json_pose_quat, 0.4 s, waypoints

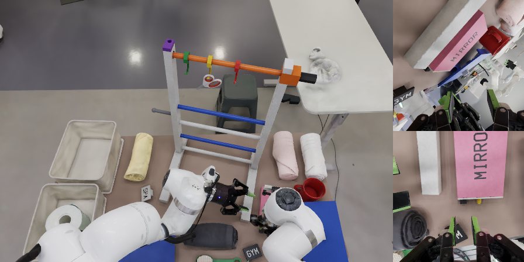R 315 -266 100, 7 -1 -100, -18 -98 0, 28. L 399 -211 130, -9 -88 -46, 68 -39 62, 55. Camera 3 -10 1233, 55 0 -84, -1 -100 0
{"right": {"position": [0.315, -0.266, 0.100], "rotation": [0.003, 0.995, -0.090, 0.035], "gripper": 0.028}, "left": {"position": [0.399, -0.211, 0.130], "rotation": [0.467, 0.804, 0.292, -0.225], "gripper": 0.055}}

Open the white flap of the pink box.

{"left": {"position": [0.389, -0.220, 0.113], "rotation": [0.480, 0.778, 0.315, -0.257], "gripper": 0.054}}
